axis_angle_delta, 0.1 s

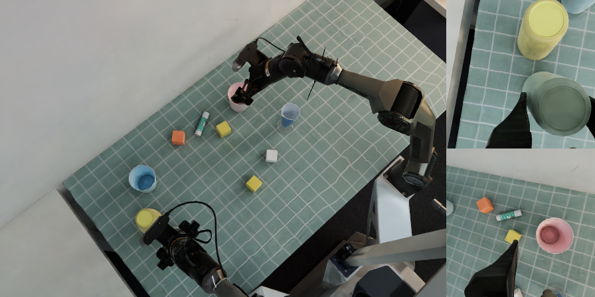R 481 -86 170, 39 26 -88, 30 -94 -15, 100. L 289 335 91, 34 4 -94, 18 -98 2, 63. Camera 150 282 1161, 22 -19 -96, -65 -76 0

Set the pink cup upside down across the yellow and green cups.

right position: 1.3 -0.5 -1.8; rotation: -0.79 -0.37 0.49 7.9; gripper: 10.0
left position: 0.6 0.5 -0.3; rotation: 0.72 -0.63 -0.29 1.7; gripper: 2.2
